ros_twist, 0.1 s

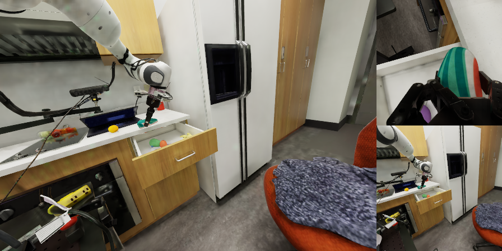R 525 312 182, -39 35 -85, 53 84 10, 66. Camera 252 -374 355, 62 72 -31, 71 -69 -16

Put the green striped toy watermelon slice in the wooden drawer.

twist: {linear: {x: -0.045, y: -0.084, z: -0.105}, angular: {x: -0.11, y: -0.17, z: 0.18}}
gripper: {position: 0.027}
